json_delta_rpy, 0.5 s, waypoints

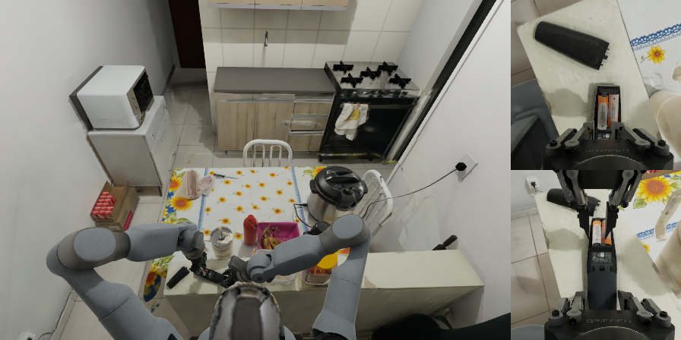R 331 109 172, 20 54 -82, 94 -34 0, 42. L 352 191 196, -3 -8 -100, 95 -32 -1, 23. Camera -101 3 1313, 70 -4 -72, -3 -100 3

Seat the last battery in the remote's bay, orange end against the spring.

{"right": {"position": {"x": -0.3, "y": -0.1, "z": -0.2}, "rotation": {"roll": 0.0, "pitch": 0.1, "yaw": 0.0}, "grip": 0.24}, "left": {"position": {"x": 6.8, "y": -8.1, "z": -0.2}, "rotation": {"roll": -0.5, "pitch": 0.0, "yaw": 0.0}, "grip": 0.16}}
